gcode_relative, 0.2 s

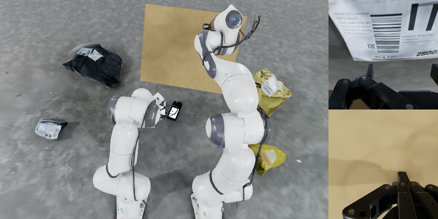R 794 -192 567, 77 4 -64, -6 100 0, 0. L 637 133 43, 64 -3 -77, 4 100 -1, 88. Camera -156 32 1220, 53 2 -85, 4 -100 1

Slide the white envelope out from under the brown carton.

T1 G91 G1 X0.0 Y0.0 Z0.0 A0.0 B0.0 C0.0 S0.1
T2 G91 G1 X23.2 Y-1.9 Z-8.5 A0.1 B-0.1 C0.2 S88.1
